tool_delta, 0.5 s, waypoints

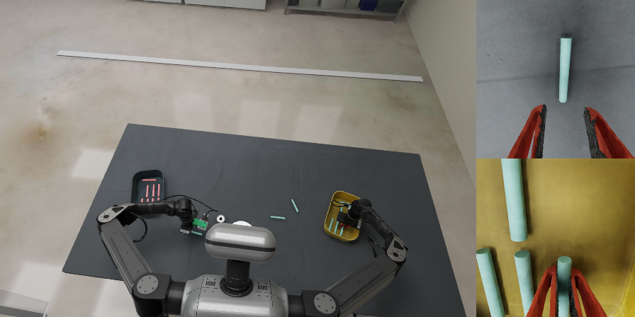R 547 1345 504, 1 100 0, 90 -1 -43, 9. L -201 1296 478, 1 100 1, -26 1 -97, 29. Camera 1363, 2 83 56, 100 -2 0

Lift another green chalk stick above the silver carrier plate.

R500499460500500500511 L495502551499499501501
